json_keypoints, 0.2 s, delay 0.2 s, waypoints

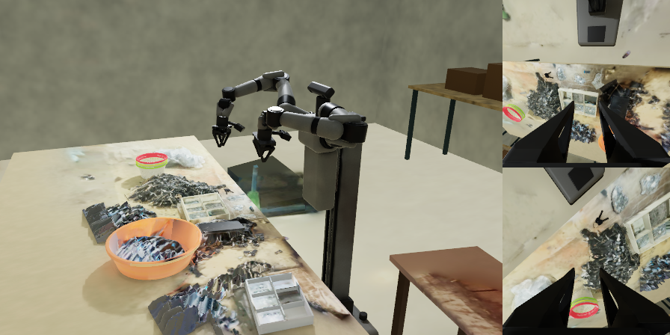R 406 -295 208, 10 10 -99, 59 80 14, 39. L 340 92 259, 0 -22 -98, -1 98 -22, 39. Base. Camera 937 1679 834, -31 -89 -34, -94 33 0
{"right": {"points": [393.7, -306.6, 326.4, 388.8, -318.7, 203.5, 423.7, -271.4, 211.8]}, "left": {"points": [340.4, 118.6, 376.4, 340.2, 120.8, 252.9, 340.6, 63.2, 266.0]}, "base": [0.0, 0.0, 0.000]}

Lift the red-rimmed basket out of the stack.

{"right": {"points": [394.7, -311.1, 330.0, 388.2, -323.1, 207.0, 424.5, -275.9, 215.2]}, "left": {"points": [339.6, 115.7, 381.5, 339.5, 118.2, 257.9, 339.8, 60.1, 271.1]}}
